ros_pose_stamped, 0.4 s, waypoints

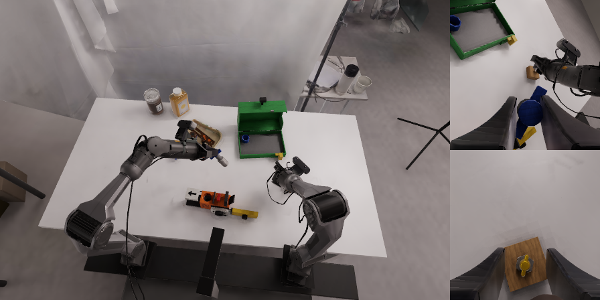R 304 -297 55, 31 -38 -87, -78 -63 0, 36. L 290 36 302, 32 -75 -57, -47 -65 59, 19. Camera -150 -30 1059, 51 2 -86, 6 -100 1
right_pose: {position: {x: 0.3039, y: -0.2972, z: 0.0554}, orientation: {x: 0.872, y: -0.418, z: 0.229, w: 0.109}}
right_gripper: {position: 0.0358}
left_pose: {position: {x: 0.2901, y: 0.0355, z: 0.3024}, orientation: {x: 0.872, y: -0.159, z: 0.254, w: 0.386}}
left_gripper: {position: 0.0187}

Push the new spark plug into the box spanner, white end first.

right_pose: {position: {x: 0.3040, y: -0.2949, z: 0.0495}, orientation: {x: 0.875, y: -0.416, z: 0.225, w: 0.105}}
right_gripper: {position: 0.0000}
left_pose: {position: {x: 0.2900, y: 0.0355, z: 0.3024}, orientation: {x: 0.872, y: -0.160, z: 0.254, w: 0.386}}
left_gripper: {position: 0.0000}
